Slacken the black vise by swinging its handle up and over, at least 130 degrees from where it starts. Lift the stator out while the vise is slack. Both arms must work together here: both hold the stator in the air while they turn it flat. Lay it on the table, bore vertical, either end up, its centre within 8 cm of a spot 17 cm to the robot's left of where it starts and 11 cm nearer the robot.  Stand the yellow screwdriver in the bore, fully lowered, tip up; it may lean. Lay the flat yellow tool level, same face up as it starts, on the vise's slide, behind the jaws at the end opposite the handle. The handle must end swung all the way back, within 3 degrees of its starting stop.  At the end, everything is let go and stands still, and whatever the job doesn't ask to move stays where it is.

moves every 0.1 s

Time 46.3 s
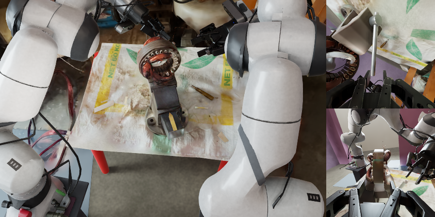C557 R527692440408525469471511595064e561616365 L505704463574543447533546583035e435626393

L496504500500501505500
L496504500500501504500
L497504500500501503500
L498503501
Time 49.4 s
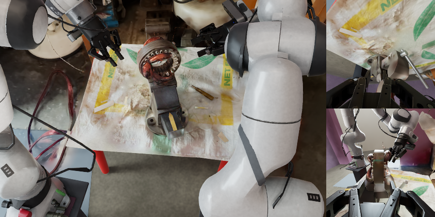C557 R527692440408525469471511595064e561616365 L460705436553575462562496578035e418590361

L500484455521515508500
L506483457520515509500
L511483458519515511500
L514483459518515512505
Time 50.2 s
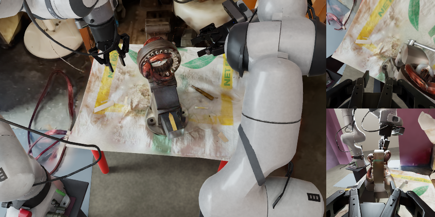C557 R527692440408525469471511595064e561616365 L463695421517596479585496552041e401581337

L513485464519516512500
L513486465518516512500
L513486465518516511500
L513488467518516512505
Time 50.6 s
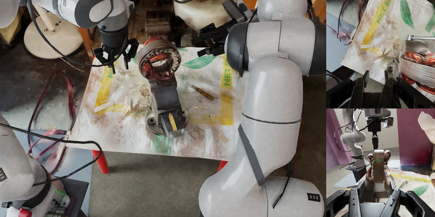C557 R527692440408525469471511595064e561616365 L466689414499600495593503538041e396581329

L512489468518516512505
L511490470517516513505
L510491472517516514500
L509493476516516515500
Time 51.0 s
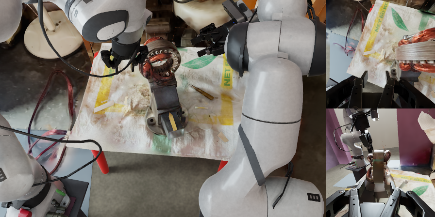C557 R527692440408525469471511595064e561616365 L470685409485598514596511525047e395581324

L510495479516516516500
L511497483516515516500
L512499486517514517500
L513502490517514517500
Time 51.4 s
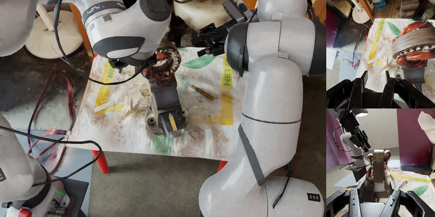C557 R527692440408525469471511595064e561616365 L473682407472590534596524515047e397581322

L516505494517514518500
L518506497516514518506
L520506499516513518506
L521506500516513518505
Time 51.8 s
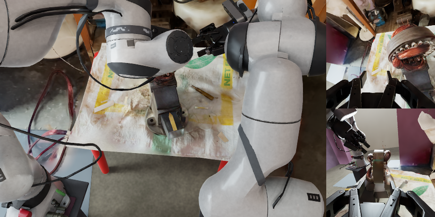C557 R527692440408525469471511595064e561616365 L477681408463576554592539508053e404581324

L522506501516513518500
L522507500516513518500
L522507500516513518500
L522507500517513518500
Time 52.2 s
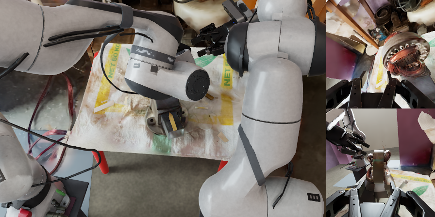C557 R527692440408525469471511595064e561616365 L483681411459557571584553506053e414581328

L522507499517513519500
L522507498516512518500
L521508497514511517500
L517508496511509513500
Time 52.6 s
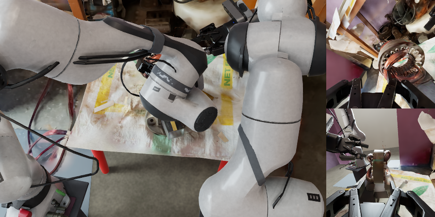C557 R527692440408525469471511595064e561616365 L488681414459536584575566508053e423583333

L514508496509508512505
L512506495508508511505
L512505495508508511500
L510505493507507509500
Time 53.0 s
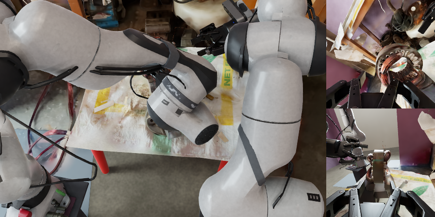C557 R527692440408525469471511595064e561616365 L491681416461524589569572511058e430586336

L509506492506507508500
L508506492505506508500
L506506491503505507500
L504506490501504505500
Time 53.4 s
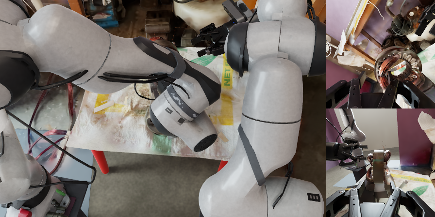C557 R527692440408525469471511595064e561616365 L493681416463517591565575512058e433587337

L503506489500503503500
L502505489500502503500
L501505489500502503500
L501505489500502503500
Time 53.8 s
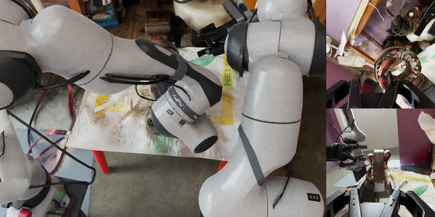C557 R527692440408525469471511595064e561616365 L494681416464516592565575512058e434588338

L500505490499502502500
L499504493
L497502496
L495501499
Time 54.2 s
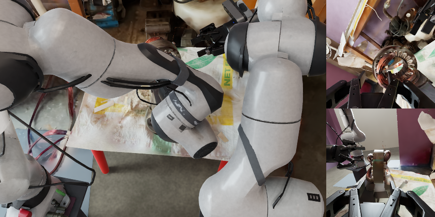C557 R527692440408525469471511595064e561616365 L495683414465516592564576511058e435588337

L496500500
L497499500
L497498500
L498498500
L498498500
L498498500
L498499500
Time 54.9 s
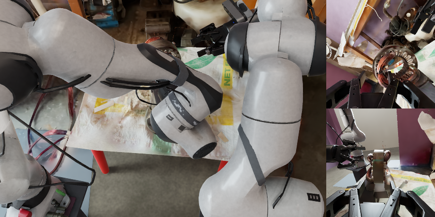C557 R527692440408525469471511595064e561616365 L494682414465516592564576511058e434588337

L498500500
L498500500
hold
hold
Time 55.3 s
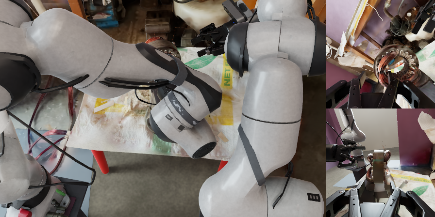C557 R527692440408525469471511595064e561616365 L494682413465516592564576511058e434587337

hold
L501502501
L501502501
R496502498 L500502504
R493503497 L499503506
R483506494 L497505514
R475509491 L496506521
R469509488 L495508528
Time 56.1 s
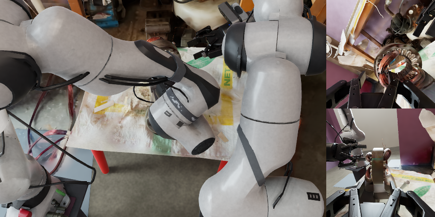C557 R523695439409526469471513595064e559615364 L491683416463517591564576512058e433587338

R468507487502500500500 L495508534500503500500
R471504488 L495508534500504501500
R475502489 L496508533500504501500
R483499492 L497507528500504501500
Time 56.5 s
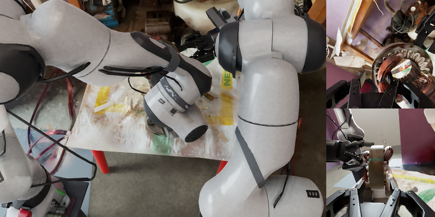C557 R514698436409527467470513594064e556613363 L488685426463517591564576511058e433587340

R488498494502501502500 L499506524500503500500
R494497497502502502500 L502505518501503500500
R497496499502502502500 L504504514501503500500
R498496500503501502500 L506504509501504500500
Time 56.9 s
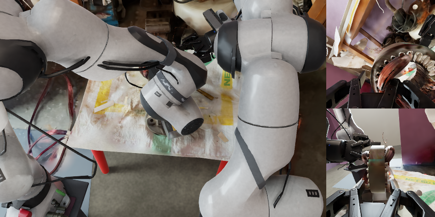C557 R512698434409527468470514595064e555612362 L486685430463517591564576512058e432587342

R499496500503501502500 L507504506501504500500
R499496501503501502500 L508504505501504500500
R499496501 L507504505501503500500
R499497500502501501460 L507504505500503500460
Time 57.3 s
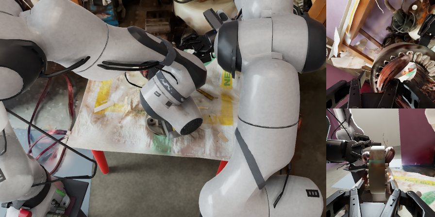C557 R512698435409527469471512595062e555611362 L486685431463517592564576511057e432587342

R499498500501501501460 L507504505500503500460
R499498500500500501460 L506504504500502500460
R500499500500500500460 L504503503501501500460
R500500500500500500460 L501501502501500500463
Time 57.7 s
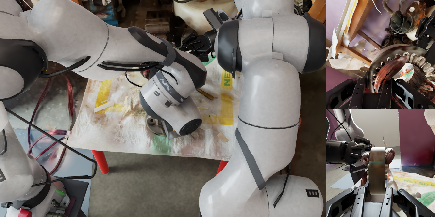C557 R511697435408526469471511595038e555611361 L487686431466518592564576509037e432588342

R500500499500500500462 L501501502501500500463
R500500499500500500462 L501501502501500500463
R500500499500500500462 L501501502
L501501502
L501501502
L501501502
L501501502
R500499499 L501501502
R500498500500499498490 L501501502501500498490
R500496500501499496490 L500501502502499495490
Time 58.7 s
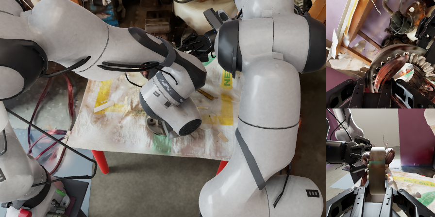C557 R511697435408527470472511595038e555610361 L487686431466517592564576510037e432588342

R500493500502499493490 L499501502503499493490
R500490501502498491490 L498500502503498490490
R500488501502498489490 L498500502503498488490
R500485501502498489490 L497500501504498486490
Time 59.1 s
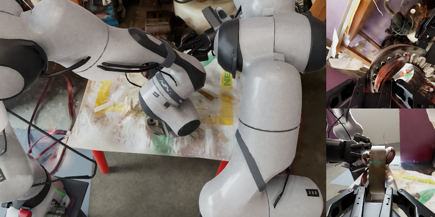C557 R511697435411534470472510595038e554608359 L487686431466516593566574511037e432588342

R500483502502498489490 L497499501504498485490
R499480502501498489490 L496498502504497485490
R499479502501498490490 L496498502503497485490
R499479502499499492490 L497496502502498487490
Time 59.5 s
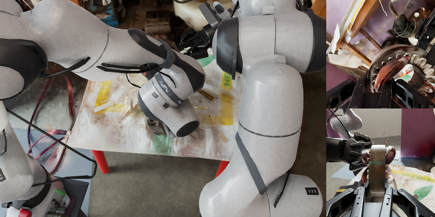C557 R512695435415543470471508595038e552605356 L486686431467516593572568514037e432588342

R499480501498499494490 L498495502501498490490
R499481501497500497490 L498493503500499493490
R499481501496500500490 L499491503499499495490
R499481501496501501490 L499489504499499496490
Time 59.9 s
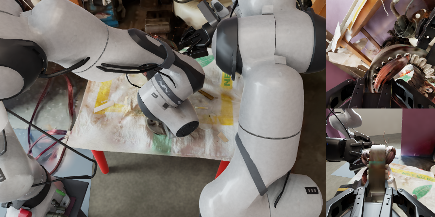C557 R512695436416545471471508595038e552604355 L486686431467516593573566515037e432587342

R499480502495501502490 L500487504499500497490
R499479502495501504490 L500485505498500498490
R499478502495501505490 L500484505498500499490
R499477502494501506490 L500482505498500500490
R499476503494501506490 L500480506498500501490
R498475504494500507490 L500478507498500502490
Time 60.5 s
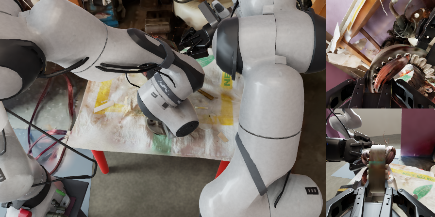C557 R512695435415544471471508595038e552604355 L486686431467516593573567514037e432587342

R498474504494500508490 L500477507498499502490
R498472505495500508490 L500475507498499503490
R498470505495500509490 L500473507498499503490
R498467505495500509490 L500470507499499503490
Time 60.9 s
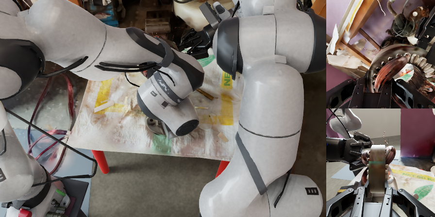C557 R512696435414542471472509596038e553604356 L487686432467517593571570512037e431587342

R497464505495500509490 L500466507
R497461505496499509490 L499463507500499502490
R496457505496499509490 L499459507
R495454505496499509490 L498455507500499502490
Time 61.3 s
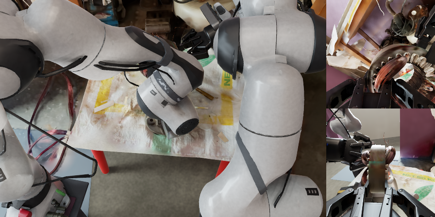C557 R512696435413540471473510596038e553605356 L487686432467518593570571510037e431587341

R495450505496499509490 L498451507
R494447506496499510490 L498448508501499503490
R494444506496499510490 L497444508502499503490
R493444507497499510490 L497443508503499503490
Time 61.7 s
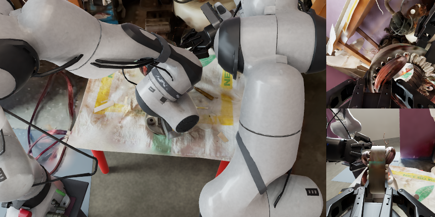C557 R512694435413539471473511596038e553605356 L487685432468521592570571508037e429586340

R493445507497499509490 L497443508504499504490
R493450506497499508490 L497445507504499504490
R494455505497499507490 L497449506504499503490
R494461503497499506490 L497457504504498502490
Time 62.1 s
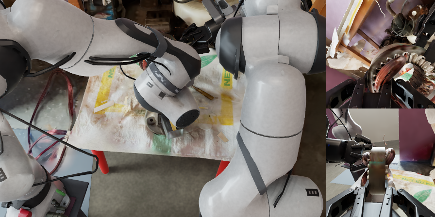C557 R512689436411536471473510596038e554604355 L487680433467521592569572508037e427585339

R495466502497498506490 L497463503504498502490
R495469501497498506490 L498465503504498502490
R495472500496498505490 L498468502503498501490
R496479498496498504490 L499475500
